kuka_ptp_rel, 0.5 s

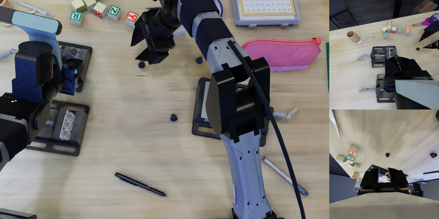R joints 20 140 129 -71 -25 90, 450 2 72, -2 44 -90, -93 -34 -14, 37. L joints -12 80 41 0 -2 2, 398 171 120, 77 -12 -63, -20 -98 -5, 15. Camera 8 -2 859, 33 -7 -94, -1 -100 7

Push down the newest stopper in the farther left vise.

R: PTP_REL {A1 0.41, A2 1.21, A3 -0.23, A4 0.84, A5 1.00, A6 2.41}
R: GRIP(37.6)
L: PTP_REL {A1 1.17, A2 2.86, A3 0.16, A4 0.77, A5 0.77, A6 -0.99}
L: GRIP(9.4)
